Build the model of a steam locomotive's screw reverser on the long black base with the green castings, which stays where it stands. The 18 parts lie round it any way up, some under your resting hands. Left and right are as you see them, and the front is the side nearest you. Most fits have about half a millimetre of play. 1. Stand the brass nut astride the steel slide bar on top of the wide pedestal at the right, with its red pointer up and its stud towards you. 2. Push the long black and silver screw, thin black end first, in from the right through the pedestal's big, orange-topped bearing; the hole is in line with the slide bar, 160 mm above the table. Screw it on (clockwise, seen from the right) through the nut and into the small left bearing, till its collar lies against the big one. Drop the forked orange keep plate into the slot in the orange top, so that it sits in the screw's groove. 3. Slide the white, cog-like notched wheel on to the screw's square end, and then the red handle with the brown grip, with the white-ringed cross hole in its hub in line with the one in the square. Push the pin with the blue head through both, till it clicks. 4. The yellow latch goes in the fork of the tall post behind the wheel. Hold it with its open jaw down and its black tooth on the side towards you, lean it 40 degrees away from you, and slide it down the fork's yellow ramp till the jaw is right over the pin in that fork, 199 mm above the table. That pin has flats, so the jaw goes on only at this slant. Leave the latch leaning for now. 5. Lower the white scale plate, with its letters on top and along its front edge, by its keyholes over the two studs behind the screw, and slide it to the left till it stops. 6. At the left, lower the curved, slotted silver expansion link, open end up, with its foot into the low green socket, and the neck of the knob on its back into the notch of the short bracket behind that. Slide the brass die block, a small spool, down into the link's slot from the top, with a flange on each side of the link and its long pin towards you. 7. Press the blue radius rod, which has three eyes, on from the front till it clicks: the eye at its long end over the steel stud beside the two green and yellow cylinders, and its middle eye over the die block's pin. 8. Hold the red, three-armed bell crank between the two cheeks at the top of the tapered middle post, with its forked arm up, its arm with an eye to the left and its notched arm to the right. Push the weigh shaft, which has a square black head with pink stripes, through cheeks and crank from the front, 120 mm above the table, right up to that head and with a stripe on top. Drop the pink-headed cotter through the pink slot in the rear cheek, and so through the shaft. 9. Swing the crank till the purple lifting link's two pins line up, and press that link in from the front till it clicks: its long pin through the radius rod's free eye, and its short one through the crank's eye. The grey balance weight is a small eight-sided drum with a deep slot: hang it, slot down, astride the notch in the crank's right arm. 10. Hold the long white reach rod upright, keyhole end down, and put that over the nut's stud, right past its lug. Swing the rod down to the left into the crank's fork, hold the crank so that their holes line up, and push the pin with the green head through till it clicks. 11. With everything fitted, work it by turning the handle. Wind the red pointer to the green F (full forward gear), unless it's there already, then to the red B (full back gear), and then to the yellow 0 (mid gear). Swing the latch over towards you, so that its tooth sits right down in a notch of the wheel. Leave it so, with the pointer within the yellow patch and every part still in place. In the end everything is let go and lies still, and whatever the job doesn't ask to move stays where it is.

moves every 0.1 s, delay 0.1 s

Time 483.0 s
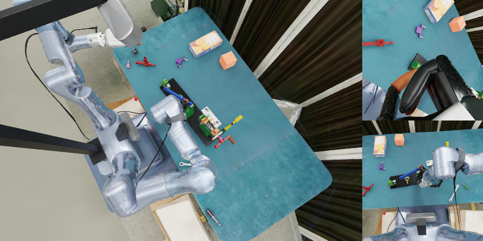C576 R505695321581526553488595472011e514627245 L447690390557582506581446477011e378629382

R496500505
R498500503
hold
hold
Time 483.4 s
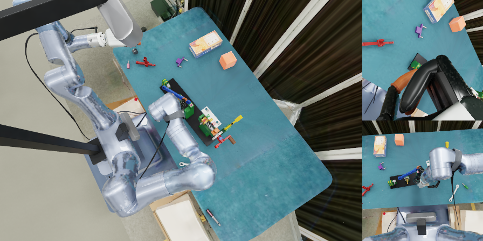C576 R504695322581526553488595472011e514627247 L447690390557582506581446477011e379629382

hold
L507507499497502503500
L515515497495503506500
L521521497494504509500
L524524496491504510500
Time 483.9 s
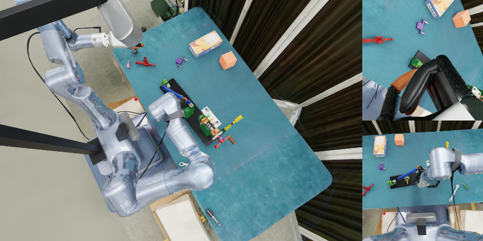C576 R504695322581526553488595472011e514627247 L451694389552586500583450477011e382628383

L520519498493503508500
L521519496493503509505
L524522495491503511505
L520517497493502508500
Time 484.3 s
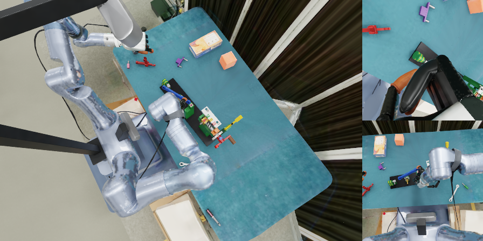C576 R504695322581526553488595471011e514627247 L460703387539591486589459479013e389626384

L520516497493501509500
L525520494490500513500
L519513496494500509500
L518511495494499509505
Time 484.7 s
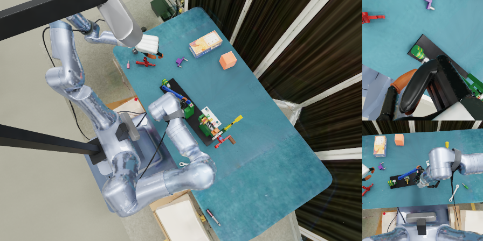C576 R504695322581526553488595471011e514627247 L469710385525593474594470482013e398624384

L524515492489498513505
L528513490489497514500
L527511491490496514500
L525507488490495514500
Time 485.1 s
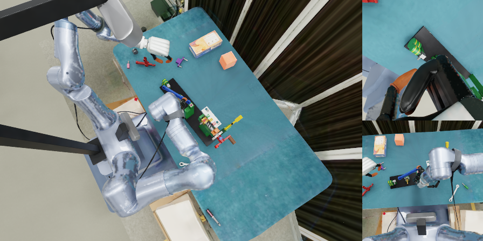C576 R504695322581526553488595471011e514627247 L478716381509591460598486490015e407620383

L524505487491494514500
L522501485491492513500
L521499484491491513500
L519496482491490513500e524483483
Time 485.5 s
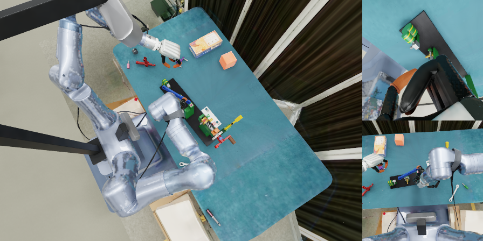C576 R504695322581526553488595471011e514627247 L488718375496584446600506502015e416614378

L518494481493490513500e523483481
L515492479493489512500
L512491478494489512500
L510488477494488512500
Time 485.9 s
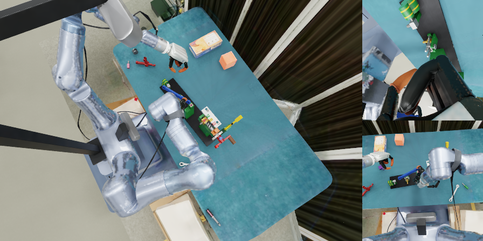C576 R504695322581526553488595471011e514627247 L495715367491575434595526517015e424608371

L509486477496488512500
L505485477498488511500
L502484474496486511500
L499482473496483511500
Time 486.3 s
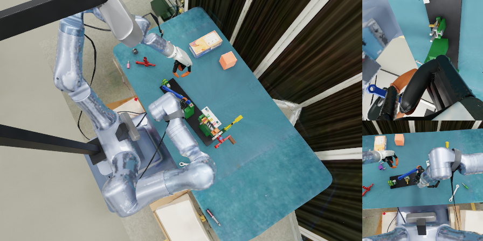C576 R504695322581526553488595471011e514627247 L498709357493569428585542532015e426603366

L498480475499484510500
L494479477501485509500
L491479478502484508500
L487478479503483507500
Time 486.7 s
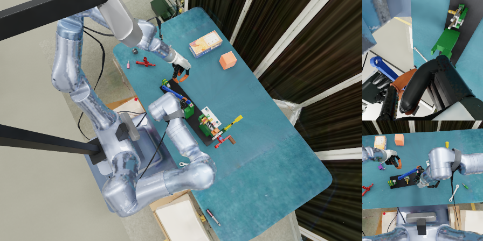C576 R504695322581526553488595471011e514627247 L496701346503567426567554551015e428597357

L483477480505484507500
L482478483506485506500e497484470
L482480484507485504500
L490491488504491502500
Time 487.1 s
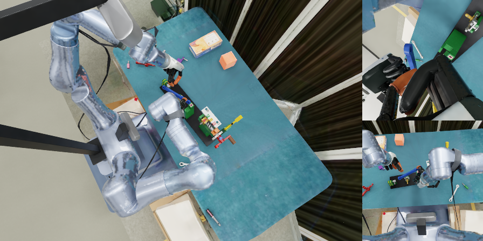C576 R504695322581526553488595471011e514627247 L490692338515573433547555569015e428591346

L496502492
L498506494
L499506494501500501500
L500506494
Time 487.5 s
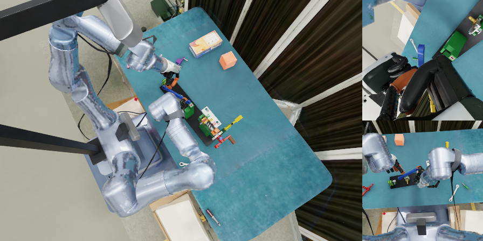C576 R504695322581526553488595471011e514627247 L488691335517574435543554573016e428589342

L500506495
L500504496501499500500
L500503498
hold
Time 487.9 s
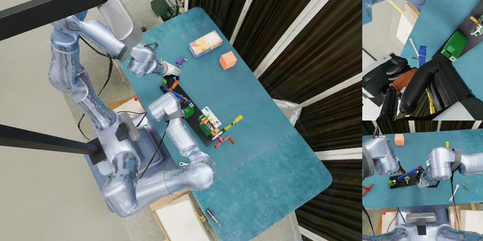C576 R504695322581526553488595471011e514627247 L489693333518575436542553574016e430590340

hold
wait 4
L500502498
L501504497
L501504497
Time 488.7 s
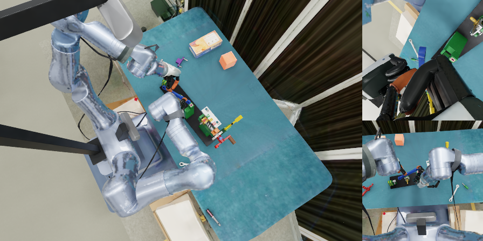C576 R504695322581526553488595471011e514627247 L489694333518575436542553574016e431590339

L500503497
L501503497
L501503498
hold
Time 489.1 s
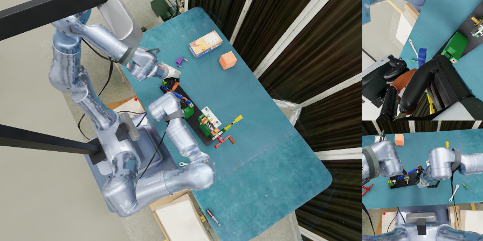C576 R504695322581526553488595471011e514627247 L489695332518575436542553574016e432590339

hold
hold
hold
L500501499499501500491
L500502498499501500491
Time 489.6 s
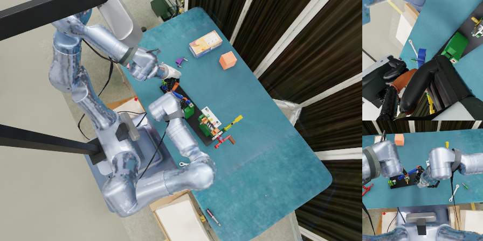C576 R504695322581526553488595471011e514627247 L489695331517575436542553574016e432590338

L499502499500500500488
L499501500500500500491
hold
hold
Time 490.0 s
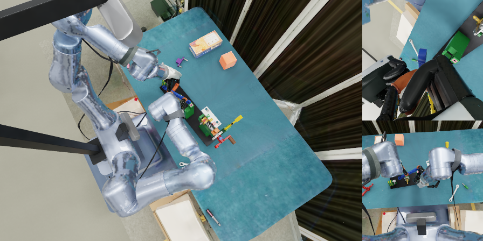C576 R504695322581526553488595471011e514627247 L489696331517574436543553573008e432591338

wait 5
R500500500501500500514
R500500500501500500514
R501499500500500500510
hold
hold
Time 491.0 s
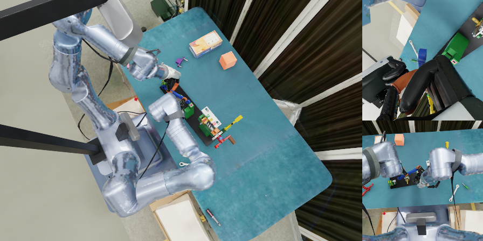C576 R504695322581526553488595472014e514628247 L489696331517575436542553573008e432591339

hold
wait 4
R497498494
R494496489
R493496488
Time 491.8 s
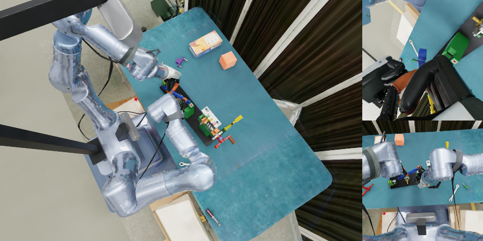C576 R503694321581526553488595472015e514627246 L489696331517575436543553573008e432591339

R495498490
R497499491
R497499492
R497499493
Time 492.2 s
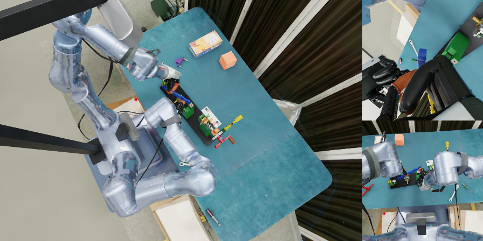C576 R501693317581526553488595472015e514625244 L489696331517575436543553573008e432591339

R496499493
R496499492
R498500495
R500501498
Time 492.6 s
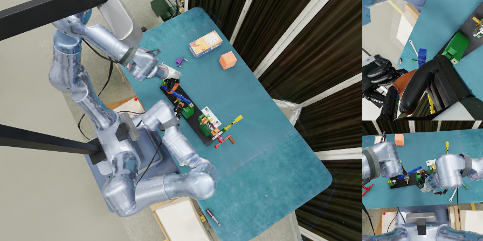C576 R500692315581526553488595472015e514624242 L489696331517575436543553573008e432591339

hold
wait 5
R505496490 L507495507502501500497
R511492481 L514491515503502500497
R517488475 L517494520505504499497
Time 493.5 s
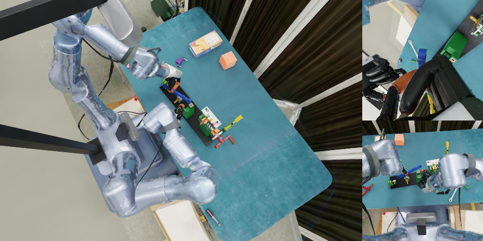C576 R501691312580526554488595472015e515624239 L491694333516576437544552573008e433591339

R518487473 L516499522507505498497
R518487473 L515501522508506498497
R518487473 L510508519509508499497
R519487472 L506514517510508499497
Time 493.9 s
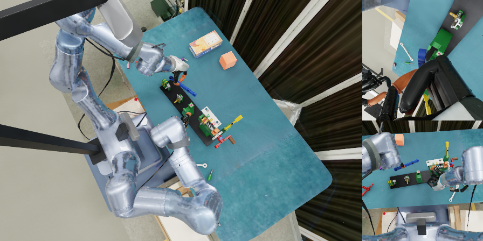C576 R508686302580526554488595472015e515621224 L497694342514582444551543575008e435592339

R519487471 L503518515510508499497
R512492481 L501511508506506499497
R512492482 L496517506506506500497
R515488477 L494526507508507499497
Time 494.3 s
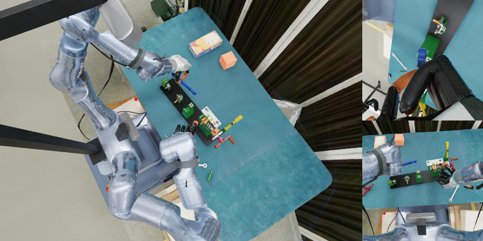C576 R514682292580526554488595472015e512620211 L499699347511587452558533574008e438594336

R520487471 L490532508509509500497
R513492482 L493520505506507501497e512507483
R513492482 L490522502506506501497e514510482
R515488477 L489529501507506499497
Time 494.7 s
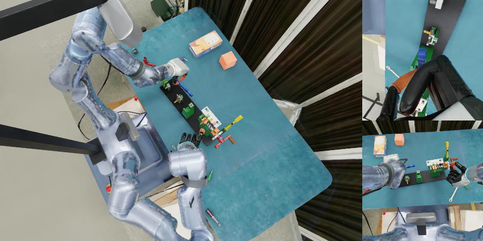C576 R520678283580526554488595472015e508620200 L496709350510591460564525572008e444597330

R520487470 L482536502508509502497
R512492482 L488522503506506502497
R512492482 L487522501505505502497
R515487477 L487528500505504499497
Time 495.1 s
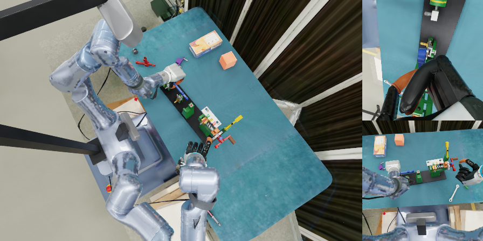C576 R526673274580526554488595472015e504622193 L492720350509594467570518569008e452606325

R520487470 L481536499506506501497
R512492482 L488523499504505502497
R511493484 L487522498504504502497
R514489480 L486527498504503499497
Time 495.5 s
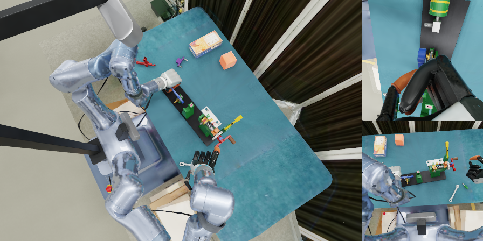C576 R532669265580526554488595471015e501623187 L487730350508596472574513566008e459618321

R517489474 L481535496504504501497
R511493484 L487522498503503501497
R507496490 L490519498
R506495491 L492521498
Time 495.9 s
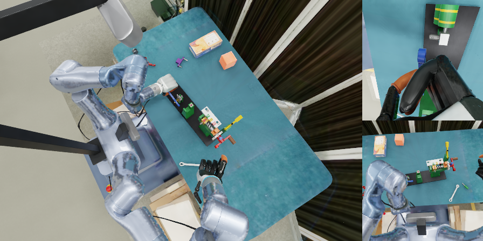C576 R536666257581526553488595471015e499624185 L482740349508597476576510564008e463632317

R507496490 L489522498
R506496492 L492517499501501501497
R505497494 L494514499
R503498497 L498511500
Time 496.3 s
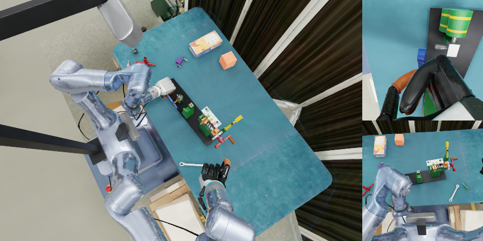C576 R538664254580526553488595472015e498624184 L479748348507597476576510564008e464641316

L500509502
Re494495497 L501508502
Re494494497 L501508502
L501508502
